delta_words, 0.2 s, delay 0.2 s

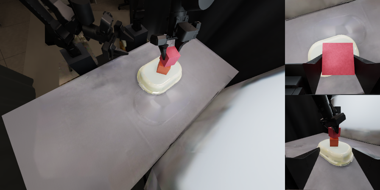R -36 285 346, 97 14 -22, -23 1 -97, 86. L 161 279 301, 16 89 -43, -94 -1 -35, 55. Camera 441, 10 94 33, 99 -11 0

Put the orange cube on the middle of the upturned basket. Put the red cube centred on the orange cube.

R right 0 close 1 L left 1 down 7 away 3 tipaway 0 close 6
